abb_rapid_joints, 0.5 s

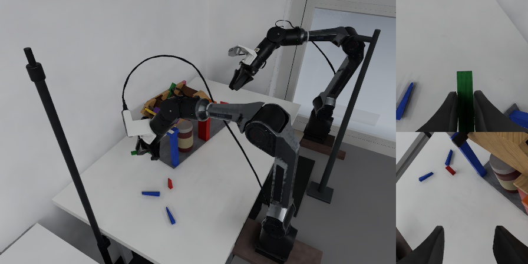R joints 21 79 -68 47 50 -29, 292 -46 273, 32 72 -62, 59 -66 -46, 38. L joints -3 99 -79 12 42 -66, 451 309 174, 53 14 -83, 71 -61 35, 11. Camera -27 787 775, 38 -68 -63, -87 -49 0
T_ROB_R: MoveAbsJ [21.5,79.5,-68.2,46.9,50.5,-29.2], vmax, fine, tool0;
T_ROB_R: g_MoveTo 37.7;
T_ROB_L: MoveAbsJ [-3.5,98.9,-79.1,12.3,42.2,-65.6], vmax, fine, tool0;
T_ROB_L: g_MoveTo 11.3;

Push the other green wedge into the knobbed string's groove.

T_ROB_R: MoveAbsJ [30.3,81.6,-73.3,31.0,49.5,-7.7], vmax, fine, tool0;
T_ROB_R: g_MoveTo 37.0;
T_ROB_L: MoveAbsJ [-2.1,88.0,-70.1,10.3,33.1,-70.2], vmax, fine, tool0;
T_ROB_L: g_MoveTo 0.0;
